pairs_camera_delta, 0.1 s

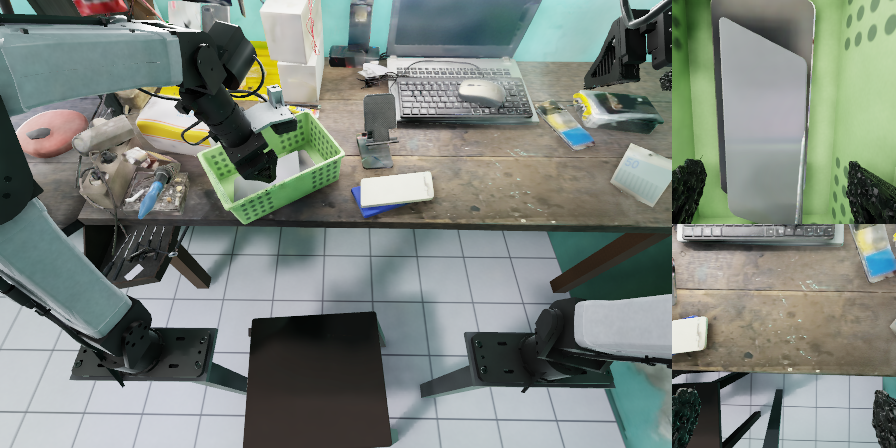R 361 -177 396, -1 6 100, 100 2 1, 94. L -141 -114 613, 24 39 89, 52 72 -46, 79. Camera 548, 0 -51 -86

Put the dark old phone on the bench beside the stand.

R: position x=+0 y=+0 z=+0 | L: position x=+1 y=+2 z=+21 rotation rx=+1.1 ry=-0.2 rz=-0.5 grip=-1
